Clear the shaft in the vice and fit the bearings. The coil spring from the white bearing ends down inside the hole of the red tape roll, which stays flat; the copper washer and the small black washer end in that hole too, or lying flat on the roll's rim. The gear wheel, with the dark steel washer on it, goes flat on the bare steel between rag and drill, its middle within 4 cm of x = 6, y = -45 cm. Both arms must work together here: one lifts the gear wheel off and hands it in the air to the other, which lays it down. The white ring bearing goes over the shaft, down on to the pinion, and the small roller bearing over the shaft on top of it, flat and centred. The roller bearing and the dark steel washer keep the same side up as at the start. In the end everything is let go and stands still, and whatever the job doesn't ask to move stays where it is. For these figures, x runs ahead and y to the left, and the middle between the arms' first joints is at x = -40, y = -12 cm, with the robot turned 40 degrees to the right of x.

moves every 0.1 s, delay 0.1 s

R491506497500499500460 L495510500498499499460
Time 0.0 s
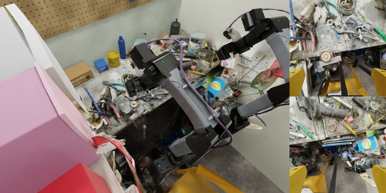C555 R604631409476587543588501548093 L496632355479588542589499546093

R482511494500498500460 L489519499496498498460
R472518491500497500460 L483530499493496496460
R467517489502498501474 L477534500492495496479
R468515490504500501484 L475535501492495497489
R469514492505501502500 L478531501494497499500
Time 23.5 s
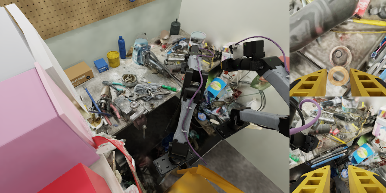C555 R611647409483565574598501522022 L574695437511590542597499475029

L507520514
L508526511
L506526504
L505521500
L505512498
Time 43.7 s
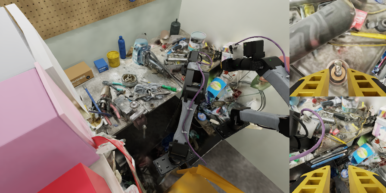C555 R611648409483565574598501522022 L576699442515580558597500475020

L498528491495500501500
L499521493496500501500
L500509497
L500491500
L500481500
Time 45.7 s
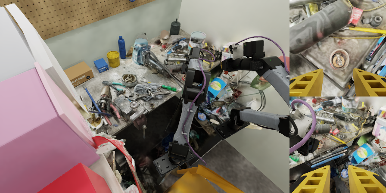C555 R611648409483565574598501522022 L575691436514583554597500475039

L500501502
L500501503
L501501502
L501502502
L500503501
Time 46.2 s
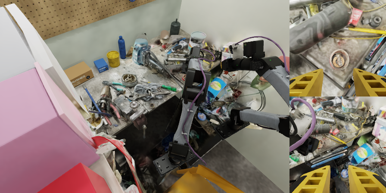C555 R611648409483565574598501522022 L575690437514583554597500475039

L500504501
L500505500
L500504500
R494500498501497501500 L493497494499498500517
R489500496502493503500 L486490487498495499517
R483500493503489504500 L479481479497492499509
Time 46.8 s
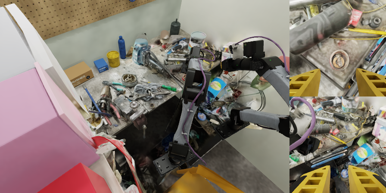C555 R611648409483565574598501522022 L575690437514583554597500475052

R478498491505485506500 L472473471496490499500
R475495490506482507500 L467466468497488500500
R479495492505485505500 L474474475498491500500
R478495493505485505500 L474479473496490501500
R476496492505484506500 L473485470494490501500
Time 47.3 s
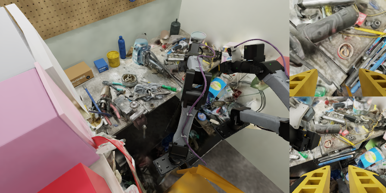C555 R606648406470562573594505534022 L568679430511583555599497485056

R473496490505482507500 L468485464492488501500
R477495491505484506500 L472486469494490501500
R475493491506483506500 L471482470495490501500
R474494490506482506500 L471482468494490501500
R472494488506481506500 L468481463493488501500
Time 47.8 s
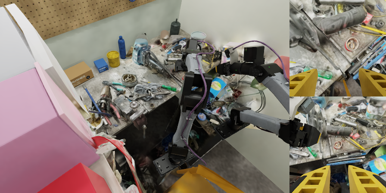C555 R600649404456557569587510547022 L560670423507584553600495495056

R476494489505483505500 L473487468493490502500
R475493489506483506500 L472487467494490502500
R474494488506482507500 L470487465493490501500
R472494486506480507500 L466485462493488501500
R476493488506483506500 L471488467494490501500
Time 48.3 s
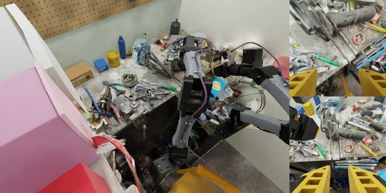C555 R593649402442552563578513561022 L551662415502586551600495506056

R475492488506483506500 L471488466494490501500
R474493487506482507500 L471490464493490501500
R472494485507480507500 L466488461492489501500
R477494487506483506500 L472490467493491501500
R477493487506483506500 L472489466494491501500
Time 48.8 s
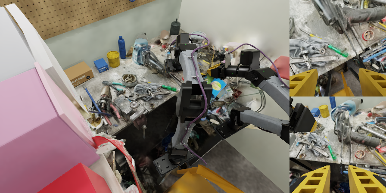C555 R586649399429545555566515574022 L540655406497588547598494518056

R476492486506482507500 L471487466495490501500
R473494485506480507500 L466483463495489501500
R477496486505483506500 L473485468496491501500
R477495486505483506500 L473485468496491501500
R476495486505482507500 L472485467496491500500
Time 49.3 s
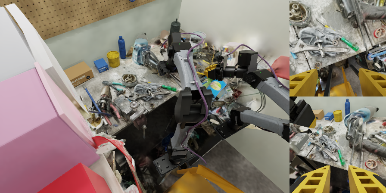C555 R579647396419537545553514584022 L529651397492590542595495529056

R474496485505480507500 L466484464495489500500
R479497487505483506500 L473485469497492500500
R479495486505483506500 L476486468497493500500
R478495485506482507500 L476488466496493500500
R475495483506480507500 L471487463495492500500
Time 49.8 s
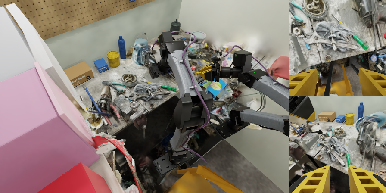C555 R572648393411531532538514592022 L517646388487592538591495542056

R480496485505484506500 L478489470496494500500
R480496485505483506500 L479489469496496499500
R480496484506482507500 L478489467496496499500
R477497483506480508500 L473487464495494499500
R482497484505484506500 L481489469496496499500
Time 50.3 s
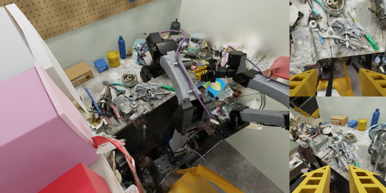C555 R565648391405524518521512597022 L505643378483593533585497553056

R481496484505483507500 L484491468496497499500
R480495483506482507500 L484495464496496498500
R477498482505480507500 L479494460496494498500
R483499484504484506500 L486494468497496499500
R483498484505483507500 L490497467497497499500
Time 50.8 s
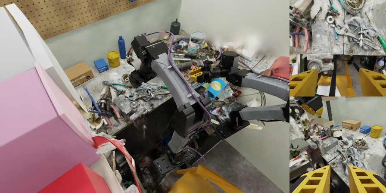C555 R558648388402518502503509600022 L493640367479594528577498564056

R480497483506481508500 L491501463497497498500
R479499482505480507500 L491503462496496498500
R472499479503481508536 L494508463495496497500
R465497478503483509536 L500512470494498497500
R461496477501484510518 L502514474494499496500
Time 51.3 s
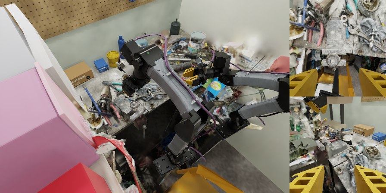C555 R549650384402511484485504599048 L486638357476593526571499570056

R460498480499486510500 L504512480495500496500
R459496483499488510500 L506509486496501497500
R458495484499489510500 L508508490497502497500
R467489490500493509500 L508508491497503497500
R466486493501494510500 L508507491497503497500
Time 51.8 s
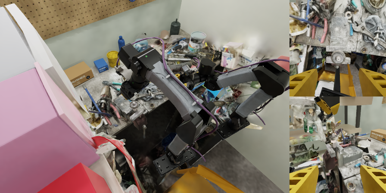C555 R534655375406503466466506594057 L485639353476594523570500572056

R462488493500494511500 L508507492497502497500
R454495491498492510500 L507506493498502497500
R464497493498495507500 L505504496
R465495494498495508500 L503502497
R463493493498495509500 L502501499
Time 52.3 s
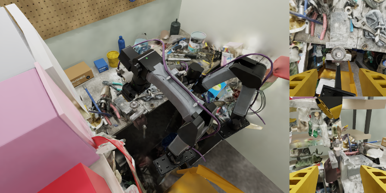C555 R520657371411495455455504589057 L487641351478595522571500570056

R454498491497493509500
R465501492496495506500
R466500490496495506500
R465499489496495507500
R463501489496494507500
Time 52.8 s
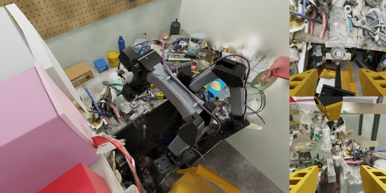C555 R507658367416487447446500584057 L487641351479595522571500570056

R466505486495495504500
R473505488495496502500
R476502489496497501500
R478502491496498501500
R483503495496499500500
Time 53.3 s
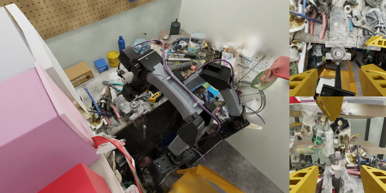C555 R498659362422481440440498580057 L487641351479595522571500570056

R485505496495500499500
R485506496495500498500
R484505495496500499500
R484506494496500499500
R484506494496500499500
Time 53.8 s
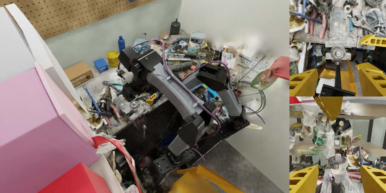C555 R494659360424480438437498578057 L487641351479595522571500570056

R484507495496500498500
R486506497496500498500
R488505498496501498500
R490505499496501498500
R491505500496501498500
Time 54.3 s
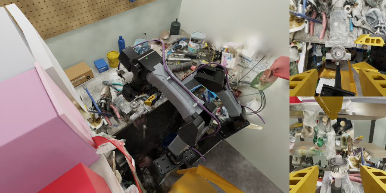C555 R492660358425479437436497577057 L487641351479595522571500570056

R491505500496501498500
R491505500496501498500
R492505499497501498500
R495503499498501498500
R497501501
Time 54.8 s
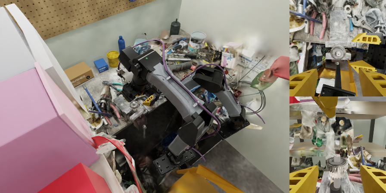C555 R491661358425478438436500577057 L487641351479595522571500570056

R498501502
R499501502
R499502501
hold
hold
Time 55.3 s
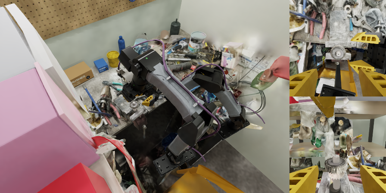C555 R490661358425478438437500577057 L487641351479595522571500570056

hold
hold
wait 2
R497502494
R493506489
R493506489
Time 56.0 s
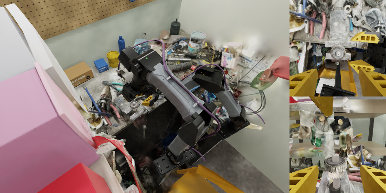C555 R490662358424478438437502577057 L487641351479595522571500570056

R490507487
R490507489
R489506491
R491505493
R492505494
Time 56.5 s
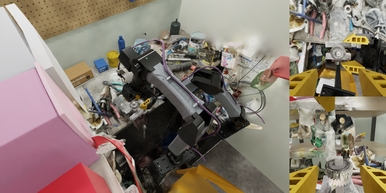C555 R487663353425478438436503577057 L487641351479595522571500570056

R492504494
R492504493
R491504492
R493504494
R495504496
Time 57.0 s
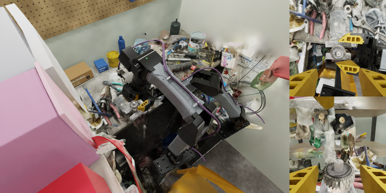C555 R484663351425478438436503577057 L487641351479595522571500570056

R498505498
R499504499
R499504498
R499503498
R499502498
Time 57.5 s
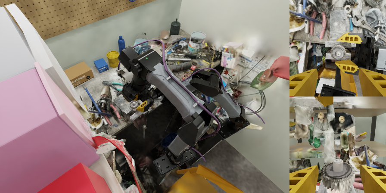C555 R483664351424479438437502577057 L487641351479595522571500570056

R500500499500500501495
R500499500500500501495
R500499500500500501490
R500498500500500501490
R501498500500500501490
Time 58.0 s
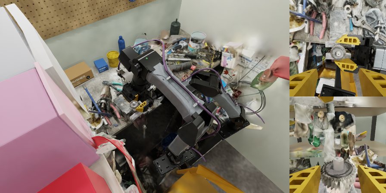C555 R483664351424479438437502577048 L487641351479595522571500570056

R501498500500500501490
R501499501500500500490
R501499501500500500495
R501499501500500500495
R501499501500500500495
